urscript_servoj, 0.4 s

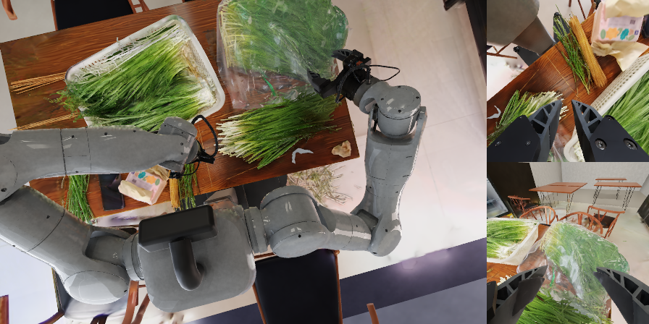R joints -127 -43 152 -122 36 53 52, 358 -403 268, 75 31 -58, 39 -92 1, 79. L joints 140 72 -151 -129 -5 -27 -54, 211 2 183, -1 0 -100, 59 80 -1, 15. Camera 131 -125 1019, 2 -1 -100, -23 -97 0
servoj([-2.2219, -0.7577, 2.6450, -2.1270, 0.6199, 0.9238, 0.9084]) # right
rq_move(0) # right
servoj([2.4465, 1.2556, -2.6376, -2.2541, -0.0940, -0.4669, -0.9386]) # left
rq_move(205) # left

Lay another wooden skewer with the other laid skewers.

servoj([2.6224, 1.6611, -2.7439, -2.0768, 0.1251, -0.5533, -0.8673]) # left
rq_move(202) # left
